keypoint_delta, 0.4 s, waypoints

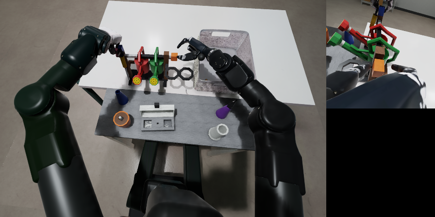R 63 496 462, -86 49 16, 5 -22 97, 38, tips -15 78 174, -17 137 183, -23 96 122, -42 99 120, -60 102 115. L -223 507 481, -21 98 7, 21 -2 98, 14, tips -4 102 167, -6 139 177, 4 105 117, 24 109 118, 42 111 116. Camera 717, -1 93 36, 100 1 0

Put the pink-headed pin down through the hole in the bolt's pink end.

R500500500499501494500498506t500500500i500500500 L496505501496501483502500511t500500500i500500500
